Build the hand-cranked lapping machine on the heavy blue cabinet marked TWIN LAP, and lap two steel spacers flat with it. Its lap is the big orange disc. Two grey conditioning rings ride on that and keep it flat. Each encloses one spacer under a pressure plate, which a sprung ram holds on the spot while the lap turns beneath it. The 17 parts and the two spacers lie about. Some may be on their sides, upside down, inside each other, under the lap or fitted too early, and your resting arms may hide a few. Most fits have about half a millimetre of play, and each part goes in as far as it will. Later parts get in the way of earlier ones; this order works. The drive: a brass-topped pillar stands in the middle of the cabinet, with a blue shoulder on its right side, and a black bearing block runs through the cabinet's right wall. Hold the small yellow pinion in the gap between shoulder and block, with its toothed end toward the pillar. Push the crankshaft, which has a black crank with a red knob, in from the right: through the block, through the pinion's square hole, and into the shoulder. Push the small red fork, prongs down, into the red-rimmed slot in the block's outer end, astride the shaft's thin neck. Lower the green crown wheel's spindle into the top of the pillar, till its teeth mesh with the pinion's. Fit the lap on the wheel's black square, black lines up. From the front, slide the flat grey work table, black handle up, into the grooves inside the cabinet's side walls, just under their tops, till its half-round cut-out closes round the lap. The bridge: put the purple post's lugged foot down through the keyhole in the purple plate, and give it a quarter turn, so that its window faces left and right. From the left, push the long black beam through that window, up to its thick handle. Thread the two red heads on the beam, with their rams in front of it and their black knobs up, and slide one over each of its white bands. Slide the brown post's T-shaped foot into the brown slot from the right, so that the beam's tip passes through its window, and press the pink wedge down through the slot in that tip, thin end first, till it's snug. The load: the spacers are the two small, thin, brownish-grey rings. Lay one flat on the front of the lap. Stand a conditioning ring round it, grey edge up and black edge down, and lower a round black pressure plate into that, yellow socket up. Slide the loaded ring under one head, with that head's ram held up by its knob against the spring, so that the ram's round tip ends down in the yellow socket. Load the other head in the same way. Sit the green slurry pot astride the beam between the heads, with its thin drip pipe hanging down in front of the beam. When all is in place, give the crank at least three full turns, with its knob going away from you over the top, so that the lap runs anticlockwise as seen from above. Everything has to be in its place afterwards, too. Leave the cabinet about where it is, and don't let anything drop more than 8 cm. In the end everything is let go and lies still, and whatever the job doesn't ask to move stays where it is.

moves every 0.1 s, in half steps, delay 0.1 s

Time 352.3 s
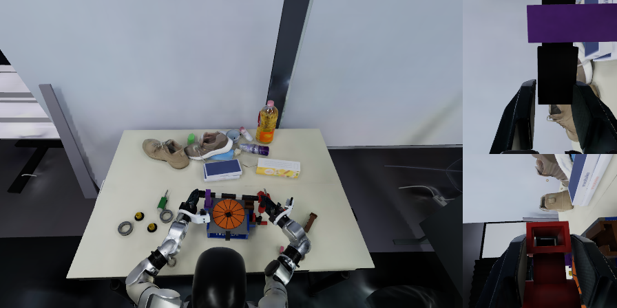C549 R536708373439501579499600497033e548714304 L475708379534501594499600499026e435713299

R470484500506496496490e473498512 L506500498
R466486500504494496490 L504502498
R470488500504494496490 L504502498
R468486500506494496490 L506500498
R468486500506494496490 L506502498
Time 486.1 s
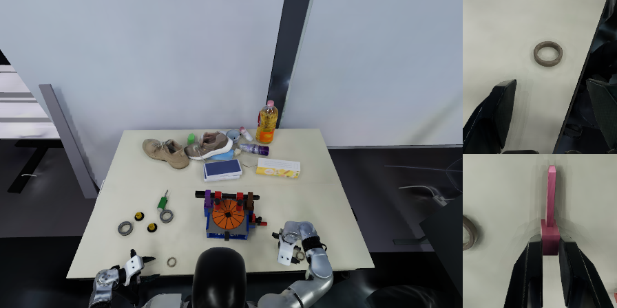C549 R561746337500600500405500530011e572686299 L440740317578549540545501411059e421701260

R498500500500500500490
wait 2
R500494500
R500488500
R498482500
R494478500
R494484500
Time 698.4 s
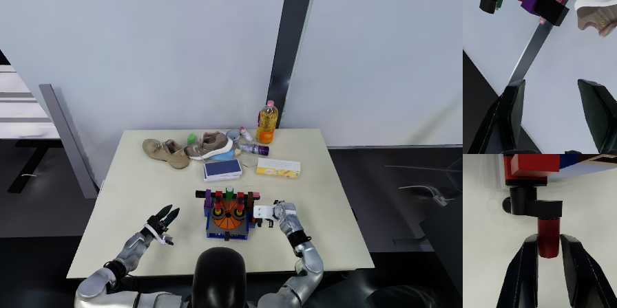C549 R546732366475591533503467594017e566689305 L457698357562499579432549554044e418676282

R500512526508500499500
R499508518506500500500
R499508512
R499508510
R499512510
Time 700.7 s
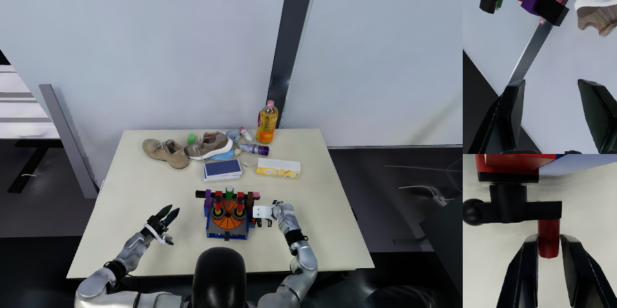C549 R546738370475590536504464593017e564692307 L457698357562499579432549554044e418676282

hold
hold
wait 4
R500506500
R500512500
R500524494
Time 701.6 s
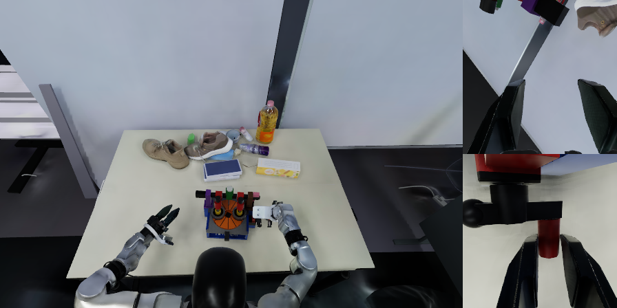C549 R546739370475590536504464593017e564692306 L457698357562499579432549554044e418676282

R499532490
R499534484
R499534480
R498528474
R500524468
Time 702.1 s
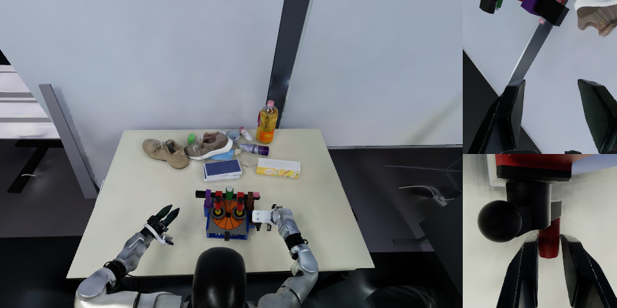C549 R546743368474589538503461592017e565695304 L457698357562499579432549554044e418676282

R497522458494500498500
R499516456492500501500
R497512454492498501500
R499506460492500501500
R499500462492500501500
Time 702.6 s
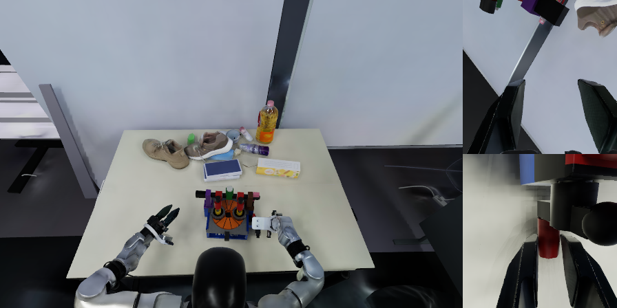C549 R546746363476588540503459591017e569696300 L457698357562499579432549554044e418676282

R499496464492500503500
R500486466492500503500
R498478470492500503500
R498470476494500500500
R499464484
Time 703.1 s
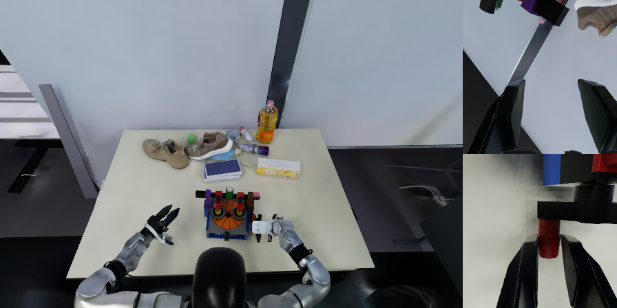C549 R546743358476589539503461592017e572694297 L457698357562499579432549554044e418676282

R499460492
R500456500
R501454508
R501452514
R502454522
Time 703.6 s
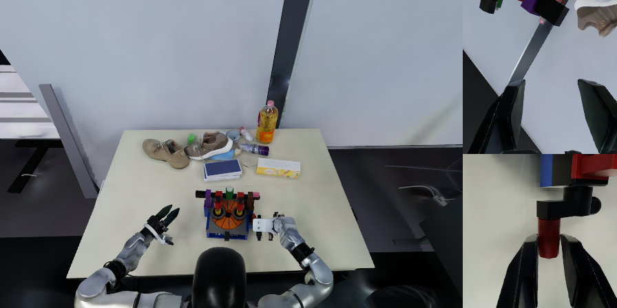C549 R545736356476590536502464593017e572690297 L457698357562499579432549554044e418676282

R504458526
R502472528
R502482528
R502486532
R502490530
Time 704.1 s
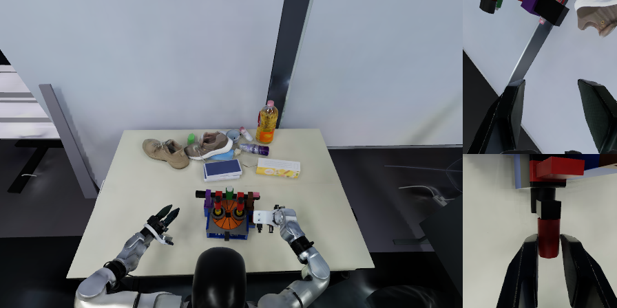C549 R545732362475590536504464593017e570689300 L457698357562499579432549554044e418676282

R502492530
R504490530
R502496528
R502502526
R504508524
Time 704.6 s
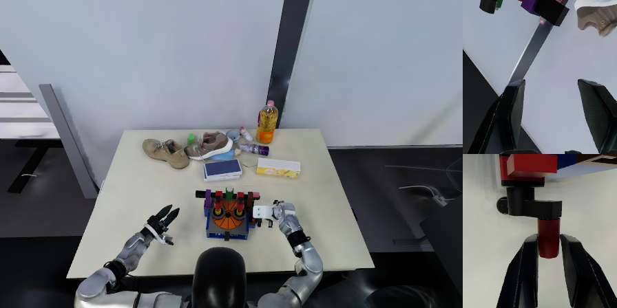C549 R546733367475590535504465594017e566690305 L457698357562499579432549554044e418676282

R502516522
R501522514
R501528510
R500530502
R500534496
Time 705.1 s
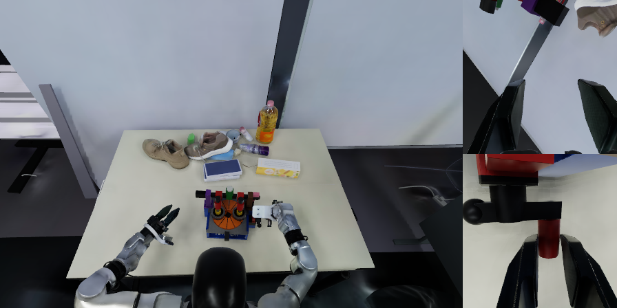C549 R546738370475590536503464593017e564692306 L457698357562499579432549554044e418676282

R501534490
R501534484
R500532478
R500530474
R500526466
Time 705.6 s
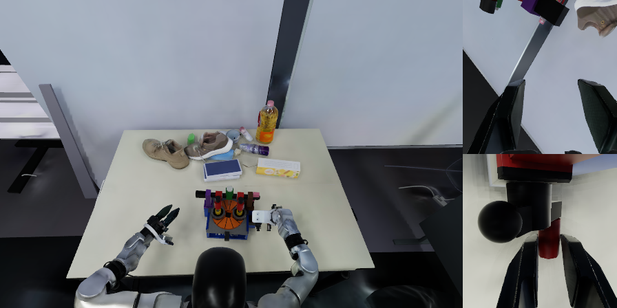C549 R546743368475589539503460592017e565695304 L457698357562499579432549554044e418676282

R499522460492500501500
R499516456490500501500
R501510456490500501500
R499506458492500501500
R497506460494500502500e516508475
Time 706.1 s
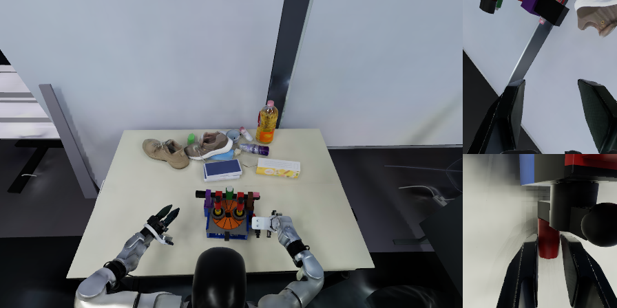C549 R546746363476589540503460592017e569696300 L457698357562499579432549554044e418676282

R499496464494500502500e514504477
R500486466492500501500
R500478470492498499500
R500470476492500501500
R501464484
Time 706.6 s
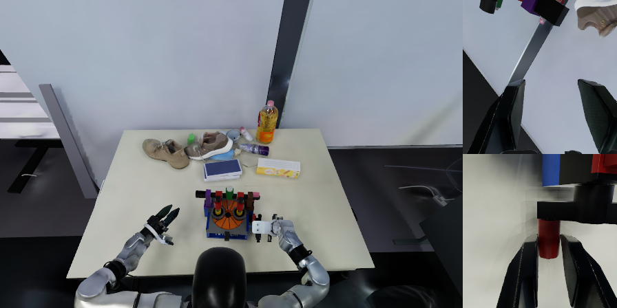C549 R545743357476589539503461592017e571695296 L457698357562499579432549554044e418676282

R501460490
R502456500
R500454506
R501454514
R501454520
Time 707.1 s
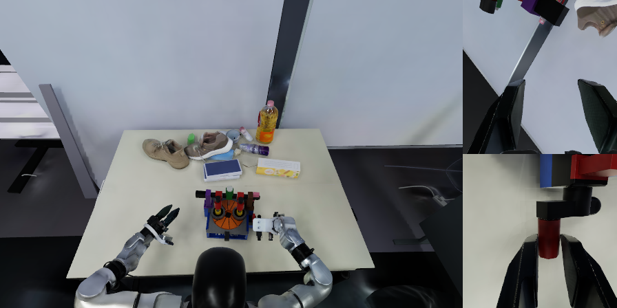C549 R545736356476590535503464593017e572692297 L457698357562499579432549554044e418676282

R504462526
R502472526
R502482528
R504486532
R502490532
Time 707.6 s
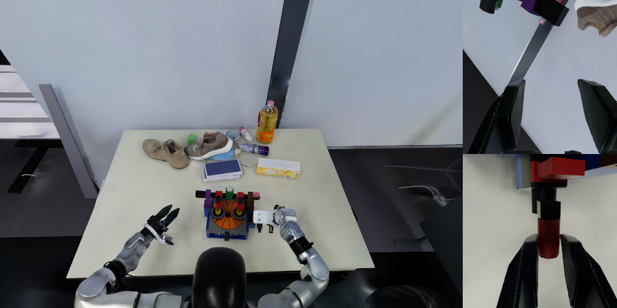C549 R545732362475590536504464593017e570690300 L457698357562499579432549554044e418676282

R504492530
R504492528
R502494528
R502502526
R502508524
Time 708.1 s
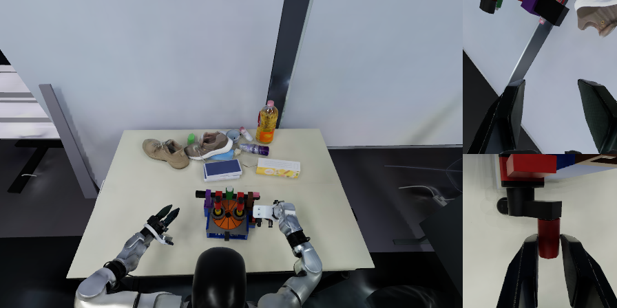C549 R546733367475591534504466594017e566691305 L457698357562499579432549554044e418676282

R501504518
R501504512
R503504508
R501508508
R500510506
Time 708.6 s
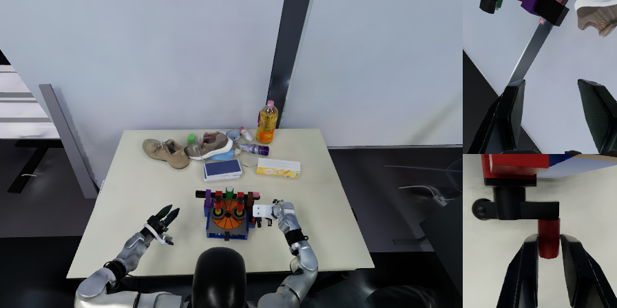C549 R546735369475590535504465594017e564692306 L457698357562499579432549554044e418676282

R502508504
R502508502
R502512502
R502508502
hold
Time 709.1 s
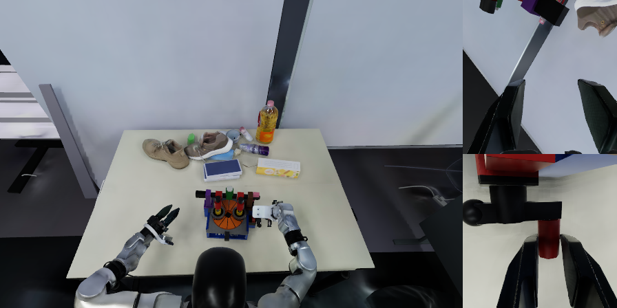C549 R546738370475590536504464593017e563693307 L457698357562499579432549554044e418676282

hold
hold
R502500500502500500514
R502500500502500500514
R500498496498498500509
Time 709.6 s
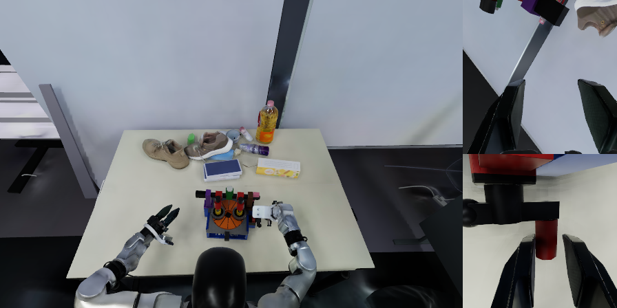C549 R546738371475589538504462592025e563693307 L457698357562499579432549554044e418676282

R502500494
R502500494
R502500494
R500498494
R500498494
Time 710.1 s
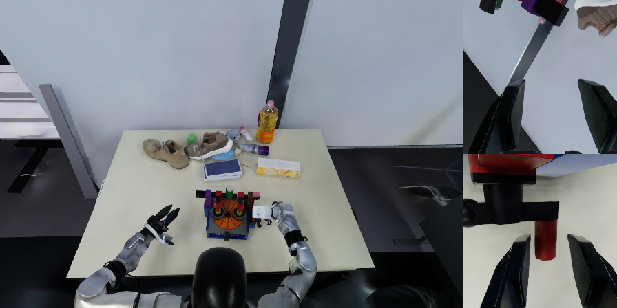C549 R546738371475589538503462592029e564693306 L457698357562499579432549554044e418676282

R500498494
R500498496
R503494492
R503488490
R507472483
R511460479
R512446475
R508438471
R504446474
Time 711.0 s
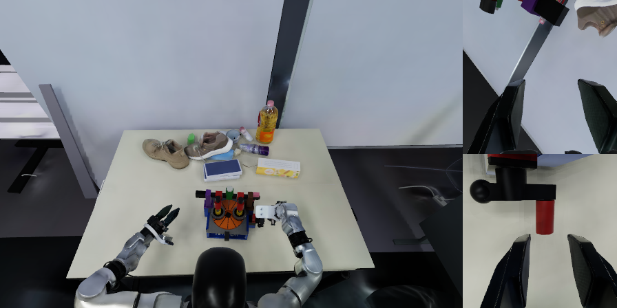C549 R549732368477590538503462592029e567690304 L457698357562499579432549554044e418676282

R502456478
R497476486
R495486490
R496494494
R498494494
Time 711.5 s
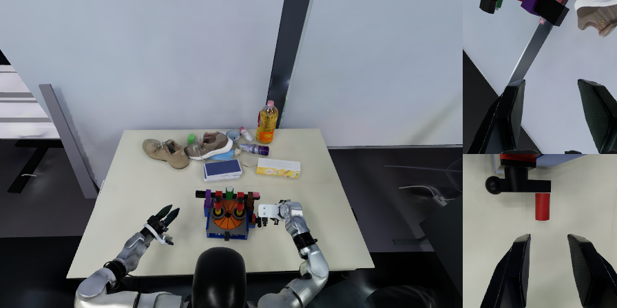C549 R550726365476590538503462592029e569687302 L457698357562499579432549554044e418676282

R500494494
R500496494
R498494494
R500494494
R500496494
R500496494
R498496494
R500496494
R500496494
R500496494
R500496494
R500496494
R498496496
hold
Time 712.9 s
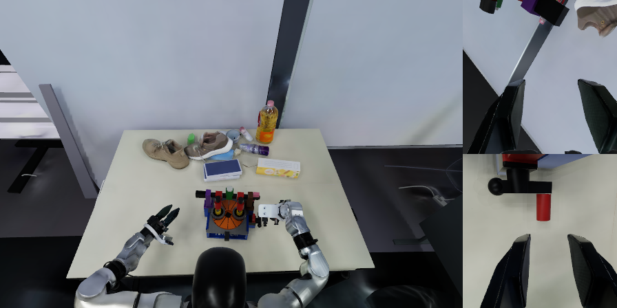C549 R550725365475590537503463593029e569687302 L457698357562499579432549554044e418676282

hold
hold
hold
hold
hold
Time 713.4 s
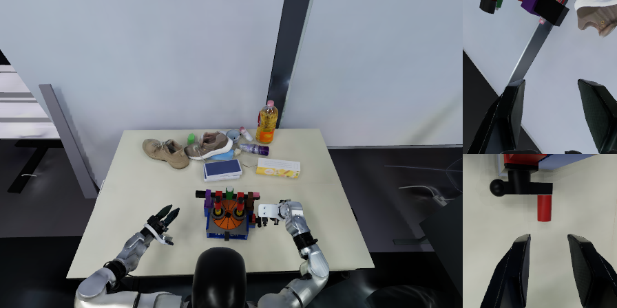C549 R550725365475590536503463593029e569687302 L457698357562499579432549554044e418676282

done
